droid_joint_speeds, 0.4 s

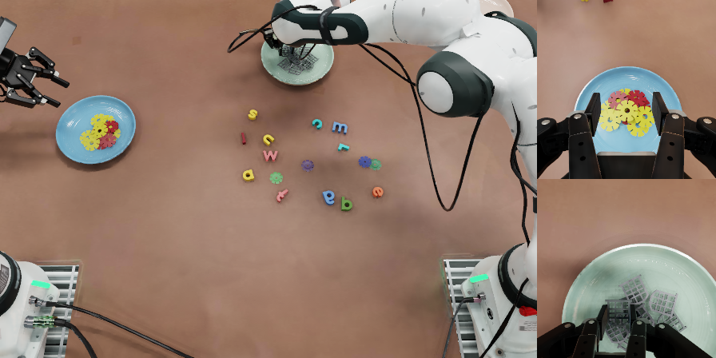R joints 31 61 7 -64 -8 130 30, 654 -72 35, 10 5 -99, 15 -99 -4, 30. L joints 66 20 -52 -135 -35 117 139, 429 456 163, -17 -77 -62, -98 22 0, 53. Camera -214 -5 1083, 42 -1 -91, -2 -100 0

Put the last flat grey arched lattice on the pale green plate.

[0.01, -0.01, -0.01, -0.01, 0.00, 0.01, 0.00, 1.00, 0.00, 0.00, 0.00, 0.00, 0.00, 0.00, 0.00, 0.40]
